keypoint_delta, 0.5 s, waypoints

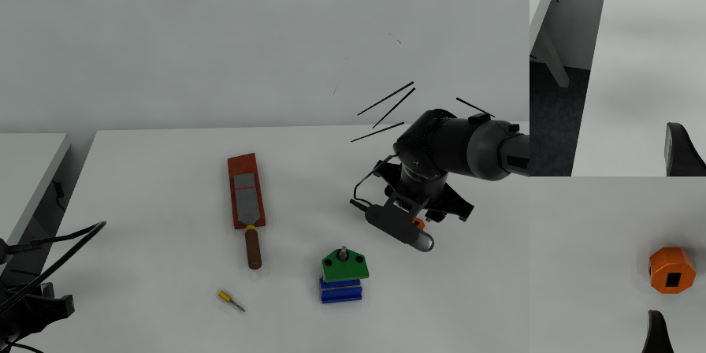R 220 523 397, 22 94 26, -76 -1 65, 41. L -311 458 229, -10 71 70, 99 0 14, 22. Camera 580, -4 74 67, 100 5 0

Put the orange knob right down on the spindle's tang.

R505525493496500504503500498 L500500500505501500496501499
